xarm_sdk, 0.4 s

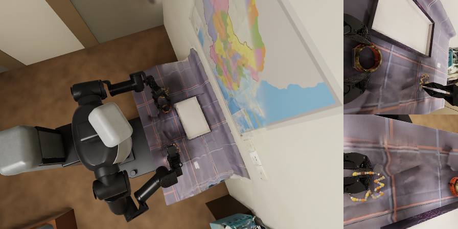R 294 -159 12, 2 48 -88, 100 -3 0, 6. L 357 157 33, 19 -74 -64, -97 -25 0, 63. Camera 294 -182 1309, 7 21 -98, 95 -32 0
right.set_servo_cartesian([294.4, -159.3, 12.3, 179.8, -28.9, 88.1])
right.set_gripper_position(54)
left.set_servo_cartesian([357.1, 157.4, 33.0, -180.0, -50.1, -75.7])
left.set_gripper_position(580)

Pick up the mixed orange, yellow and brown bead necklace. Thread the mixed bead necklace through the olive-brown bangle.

right.set_servo_cartesian([293.2, -160.5, 29.2, 179.9, -28.9, 88.1])
right.set_gripper_position(0)
left.set_servo_cartesian([357.1, 157.0, 56.8, -179.8, -50.1, -76.0])
left.set_gripper_position(437)
